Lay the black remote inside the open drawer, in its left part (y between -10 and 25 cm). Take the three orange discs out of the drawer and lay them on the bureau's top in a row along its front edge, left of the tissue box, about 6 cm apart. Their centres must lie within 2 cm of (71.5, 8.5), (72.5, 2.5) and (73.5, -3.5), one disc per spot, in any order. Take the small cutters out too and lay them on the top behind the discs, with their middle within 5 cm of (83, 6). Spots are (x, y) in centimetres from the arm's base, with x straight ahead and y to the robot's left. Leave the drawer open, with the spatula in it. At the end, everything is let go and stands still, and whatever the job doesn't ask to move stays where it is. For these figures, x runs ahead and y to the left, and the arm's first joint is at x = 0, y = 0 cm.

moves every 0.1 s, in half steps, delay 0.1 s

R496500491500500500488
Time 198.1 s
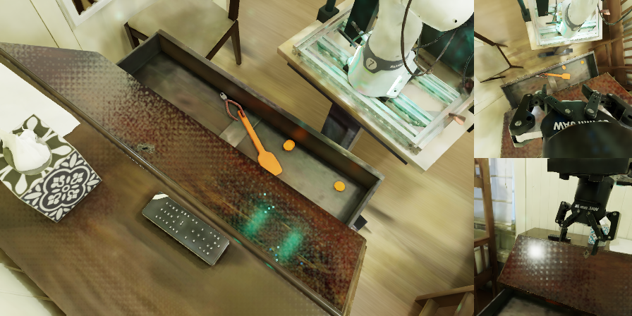C564 R518627409517599500551492415088e622559442

R494502480500500500488
R483502454500500500491
R473504429
R459504393500506500500
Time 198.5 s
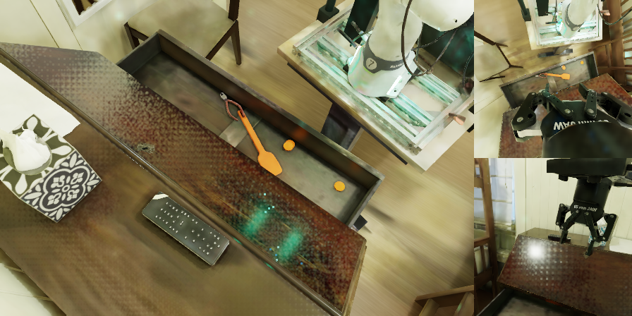C564 R518627407517599501552492415076e620559441

R446506367501510502500
R434508342502524503500
R426510323503536505500
R422512314503552505500
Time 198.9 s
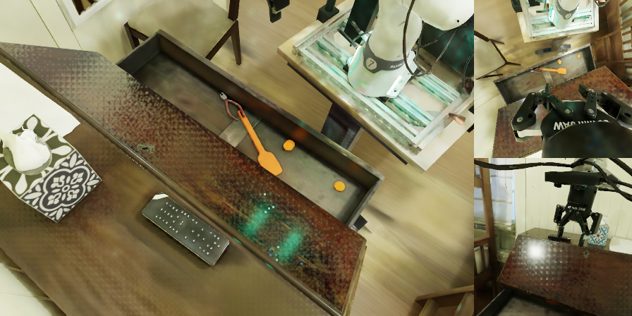C564 R513629389515599500548493413076e612557435

R420512310504562507500
R417512310504572507500
R417514310506576508500
R417514310504580509500
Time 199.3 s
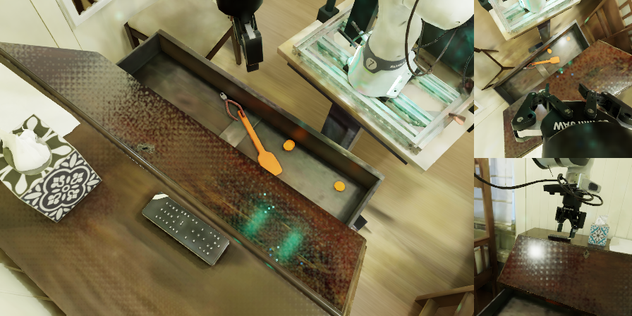C564 R503631362511599499521497402076e600555424

R418516309504580509500
R418518309503580508500
R417520307503578508500
R418524312503570508500
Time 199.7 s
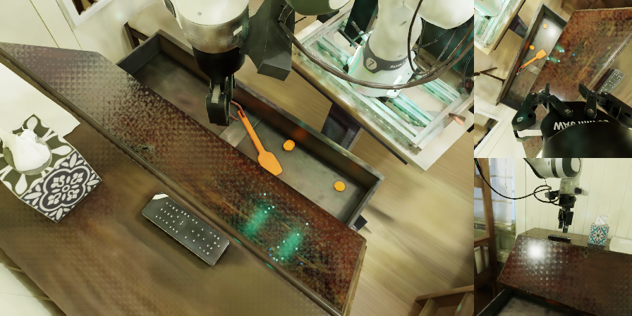C564 R494634335505600498483499401076e586558410

R416528315506562508500
R419532330506548508500
R423532344504538507500
R434536371504524502500
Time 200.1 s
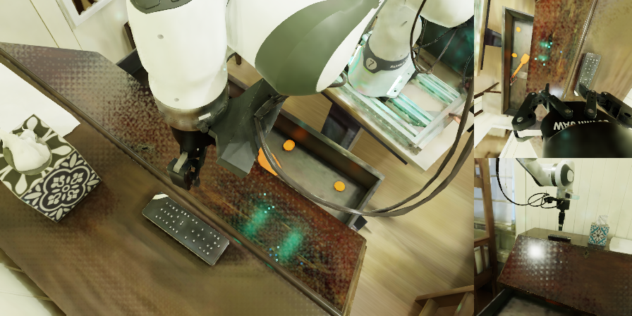C564 R485639310501600498456499410076e572567394

R443536391506516501500
R456538421504510499500
R465538442503506501500
R476532465
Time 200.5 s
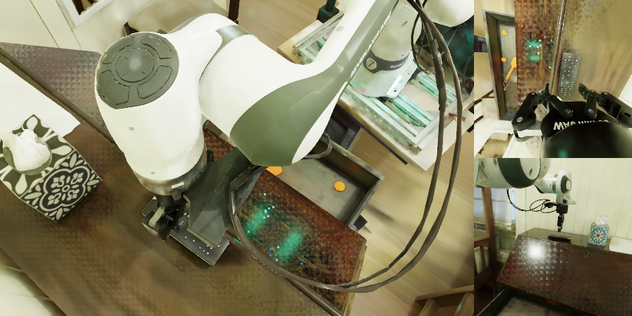C564 R479647294501600499450499414076e563578382

R485522481
R492508491
R496496493
R498492497
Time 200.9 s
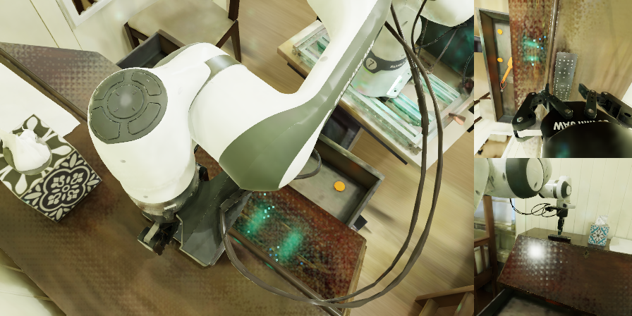C564 R477652291501600499450500414076e560583378

R498490497
R498492497
R499492498
R499494498
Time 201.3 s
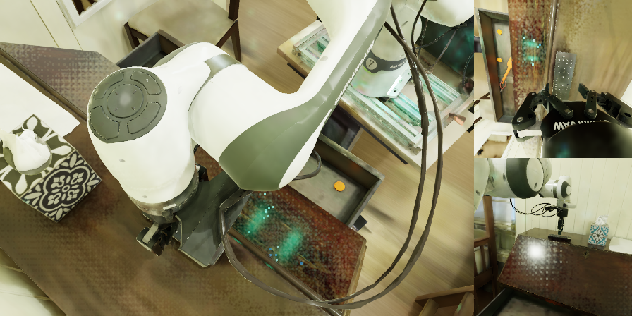C564 R476651291501600499449499414076e560583378

hold
hold
hold
hold
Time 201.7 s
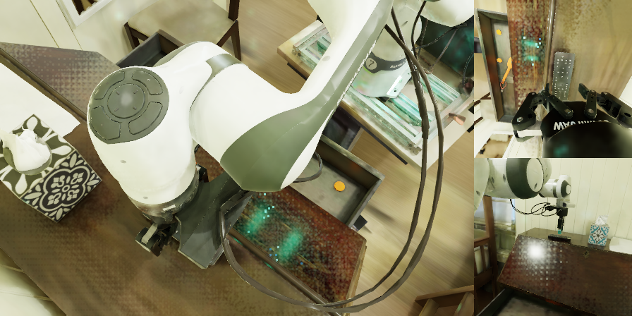C564 R476651291500600499448499414076e560583378

hold
hold
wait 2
R501510502500506500500
R503522501500510500500
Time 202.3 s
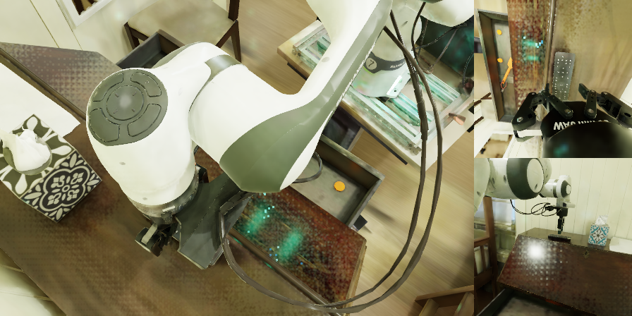C564 R476651291500600500448500415076e560584378

R504538502500514500500
R504554502500516500500
R503552501498512501500
R502546499498508501500
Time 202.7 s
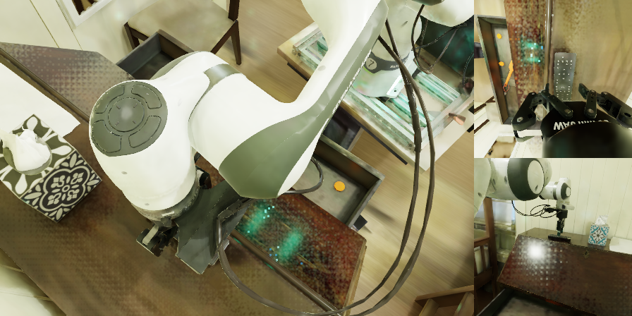C564 R477655291501600501443502418076e559585377

R500530500
R500516500
R497508499
R497504499496500505500
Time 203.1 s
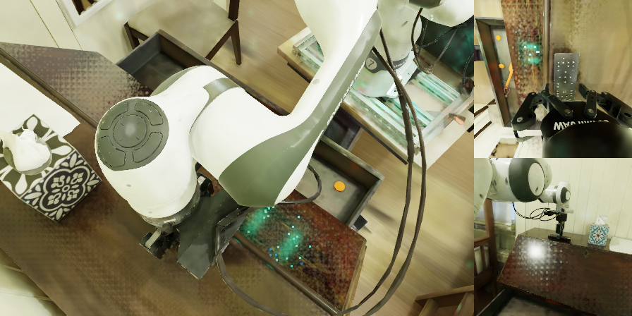C564 R477659291502600502441503419076e559585377

R497504499496500505500
R498504501496500505500
R501504504
R504500507
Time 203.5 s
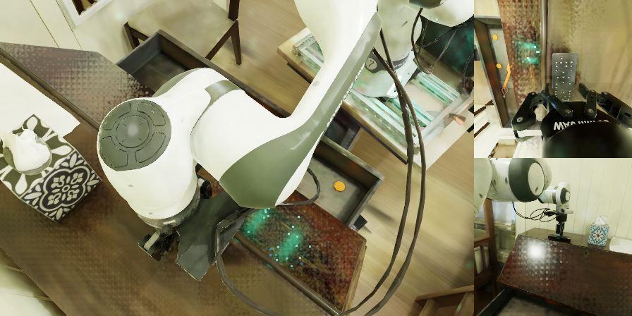C564 R476660290501600501441501419076e559585377

R506496508
R506494505
R505496504
hold
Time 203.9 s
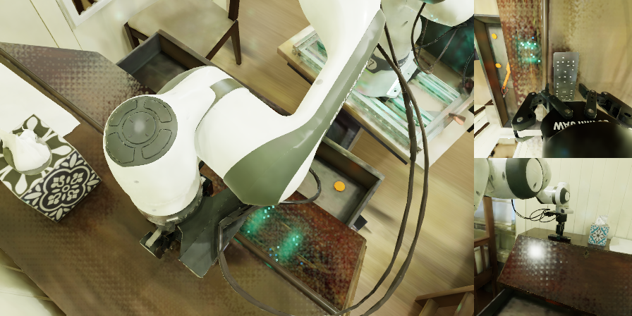C564 R477660291500600500441500419076e560584378

hold
R499502496
R499502496
R498502494
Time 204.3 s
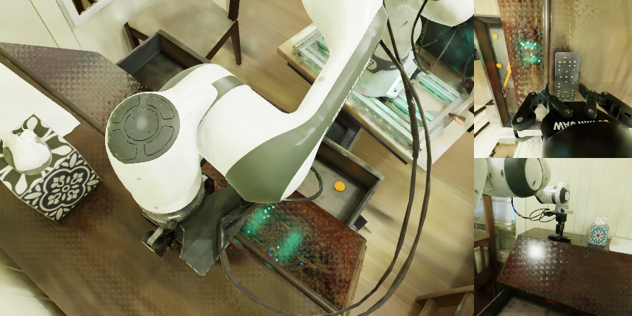C564 R477660292500600500441500419076e561583378

R498502494
R498502497
R498502497
R498502497
R498502497
R498502497
R496502498
R496502498
R496500498
R498500497
R498498497
R498498497
R498498497
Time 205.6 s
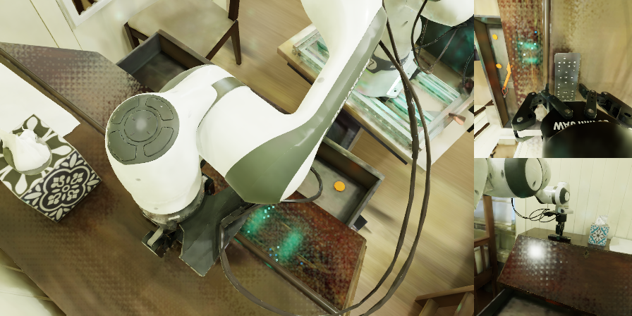C564 R477660291500600500441500419076e561583378

hold
hold
hold
hold
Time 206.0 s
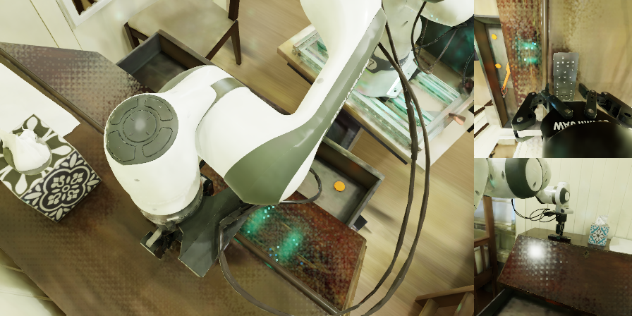C564 R477660291500600500441500419076e560583378

hold
hold
R502500503502500499460
R502500503502500499460
R502500503502500499460
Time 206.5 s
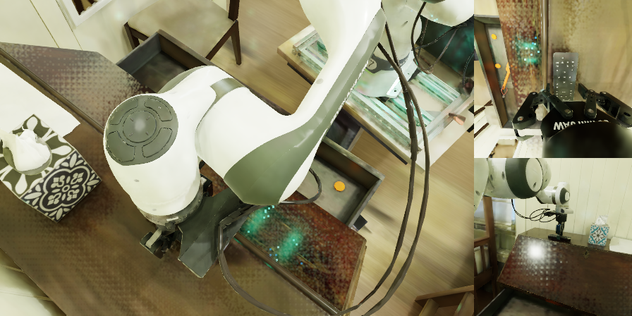C564 R476660291500600500441500419068e560584378

R502500503502500499460
R502500503502500499460
R502500503502500499460
R502500503500500500460
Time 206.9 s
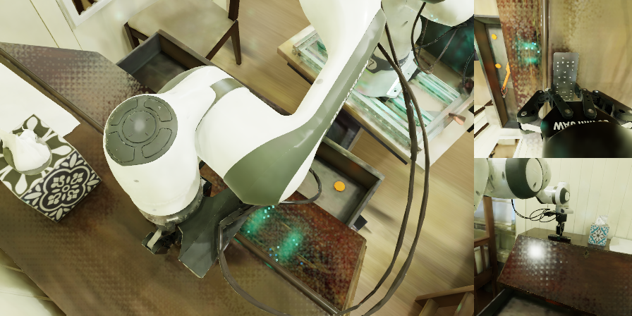C564 R477660291500600500441500419052e560584378

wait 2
R501490502
R501478502
R502452503
R502426503
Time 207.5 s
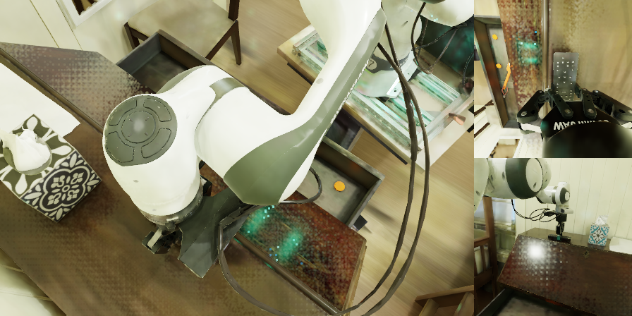C564 R477659291500600500441500419052e560583378

R521400520
R537384537
R579404570
R612428598
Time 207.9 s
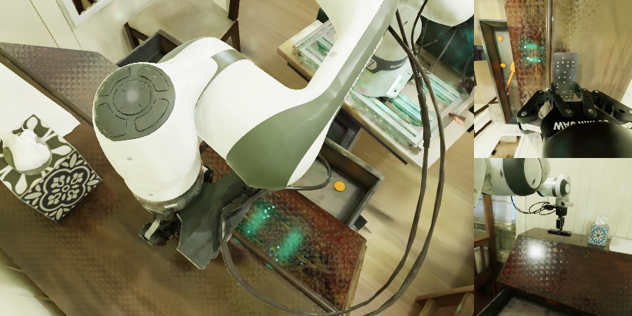C564 R479648292500600500441500419052e563580380

R643480621
R660520633
R664558635
R669590639497506502490
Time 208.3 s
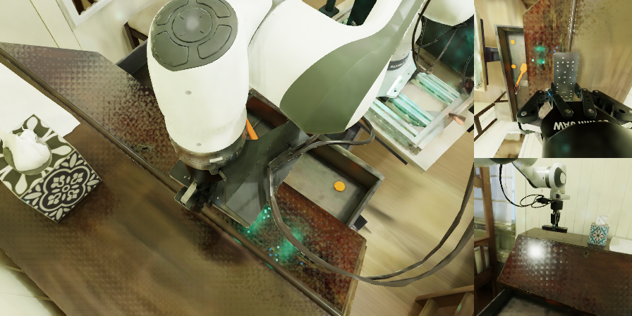C564 R493640304501600500442501418052e575567392

R668618637499506503490
R665628632498506504490
R654628620495506506490
R646622609493506507490
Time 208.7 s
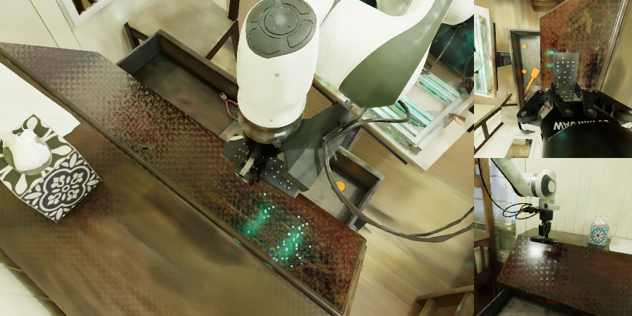C564 R514656320503600502442503419052e588558407

R637622598491506508490
R631626590490506507490
R623632581489506505490
R615638574488506503490
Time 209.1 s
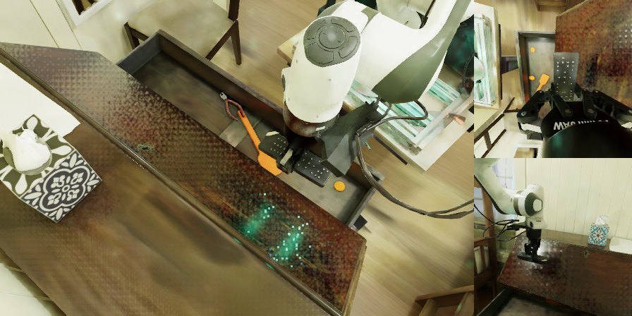C564 R533675333503600501441503420052e597555416

R603644566491506504490
R595650559491506504490
R582658546492506506490
R572666535495506506490
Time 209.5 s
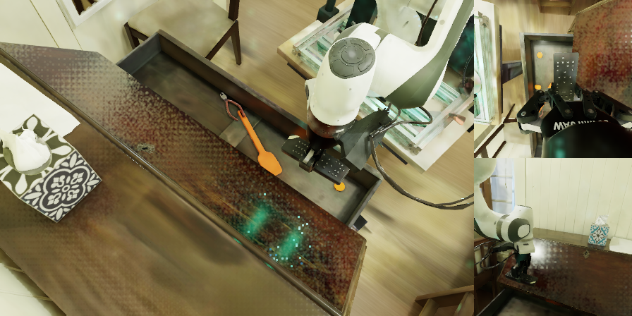C564 R548696342504600498440501420052e598556415

R557670524498506508490
R545670513500504507490
R530662501500502507490
R523652494500502507490
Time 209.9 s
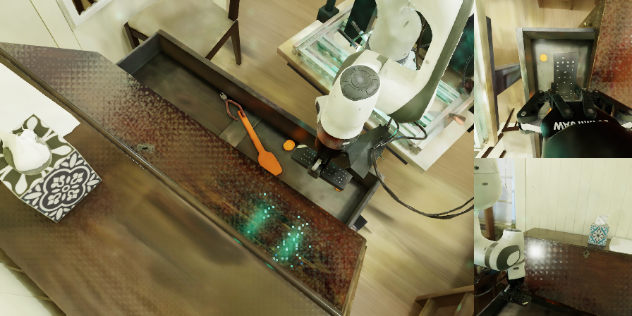C564 R556719347502600498438499422052e589560400

R509634489499502506490
R502618482499500506490
R498598479
R497580481496500505490
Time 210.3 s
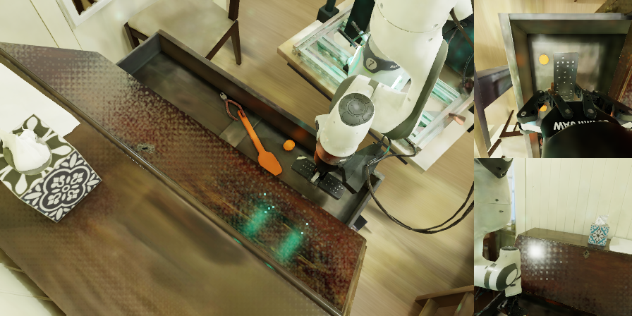C564 R558738347500600500438500422052e579571381

R498564482495500503490
R500550483495500503490
R502542484495500503490
R503536486492502503490
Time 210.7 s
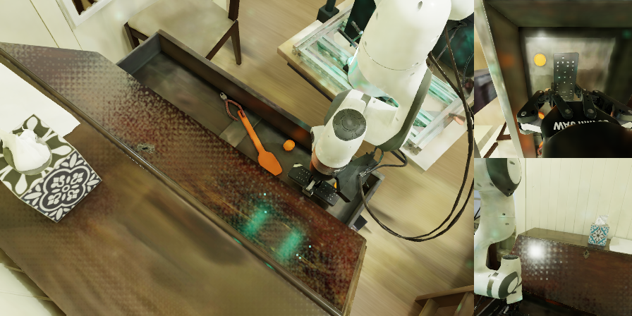C564 R557749346499600501438500422052e574580371

R505530487492502503490
R507524488494502502490
R508518490494502502490
R507512488494500502490
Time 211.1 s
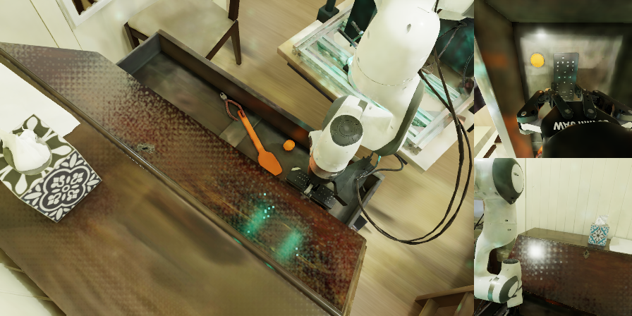C564 R556754346499600501438500422052e572585368

R508506490494500502490
R508504490494500502490
R508504490494500502490
R508504490494500502490
R508504490494500502490
R508504490494500502490
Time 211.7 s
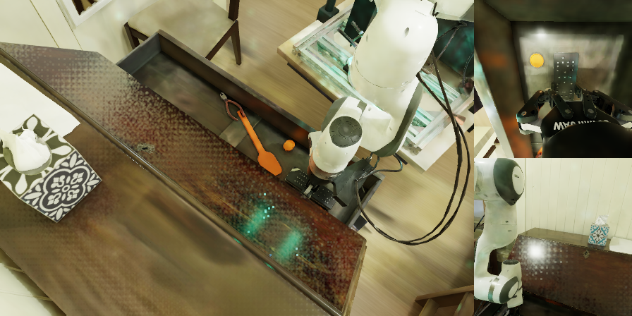C564 R556754346499600500438500422052e572586367

R509504492
R511504495
R511504498
R511504498
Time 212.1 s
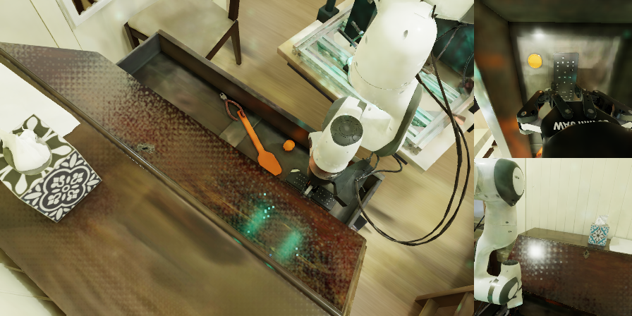C564 R556754345498600499438497422052e572586367

R511504498
R506502498499500498514
R500498500499500498514
R500498500499500498514
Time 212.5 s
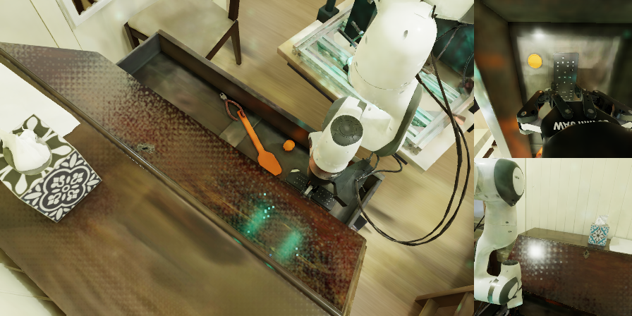C564 R556754345498600499438497422055e572586367

R500496500499500498508
R500484500
R500472500
R501444502
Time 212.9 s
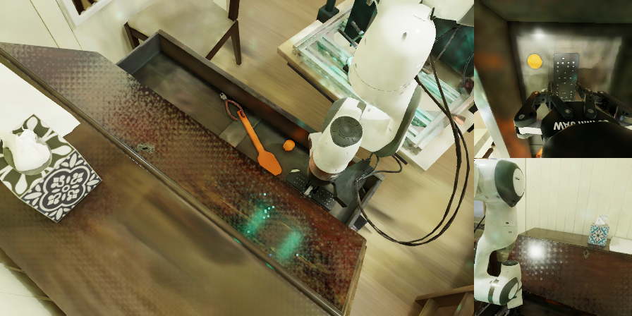C564 R556755345498600499438498421066e572586367

R502418503
R506376508499488498500
R512344518501476494500
R520320523503454491500
